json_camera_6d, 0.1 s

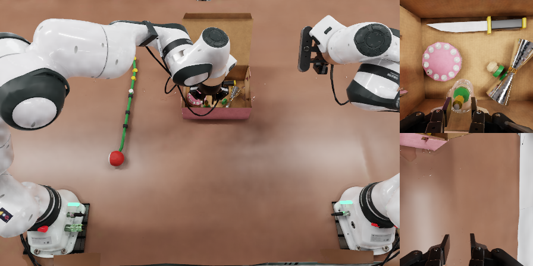R 381 -264 937, 2 -20 98, 1 -98 -20, 33. L 30 -119 1046, -2 35 94, 100 3 1, 31. Camera 1020, -1 -37 -93
{"right": {"position": [0.381, -0.264, 0.937], "rotation": [-1.000, -0.015, 0.022, 0.010, -0.980, -0.200], "gripper": 0.033}, "left": {"position": [0.030, -0.119, 1.046], "rotation": [0.026, -0.936, 0.351, 0.999, 0.033, 0.013], "gripper": 0.031}}

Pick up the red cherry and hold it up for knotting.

{"right": {"position": [0.381, -0.264, 0.937], "rotation": [-1.000, -0.015, 0.023, 0.011, -0.980, -0.199], "gripper": 0.033}, "left": {"position": [0.003, -0.131, 0.985], "rotation": [0.017, -0.920, 0.393, 1.000, 0.025, 0.016], "gripper": 0.031}}
